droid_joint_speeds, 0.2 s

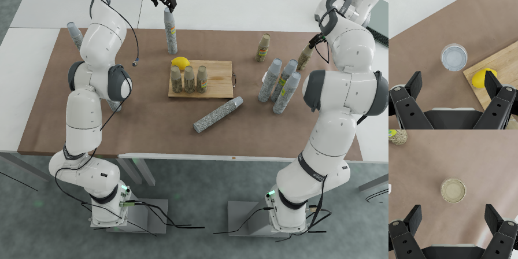R joints 15 16 -35 -99 24 121 -59, 659 -552 189, 22 13 -97, 50 -86 0, 83. L joints -17 40 -6 -43 1 98 11, 756 171 298, 23 -13 -97, -49 -87 0, 83. Camera -272 -6 1130, 44 2 -90, 3 -100 -1

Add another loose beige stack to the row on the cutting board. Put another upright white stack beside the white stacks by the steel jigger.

[-0.01, 0.02, 0.01, 0.00, 0.01, 0.02, -0.01, 0.06, 0.00, -0.01, 0.00, -0.07, 0.00, 0.05, 0.00, 0.05]
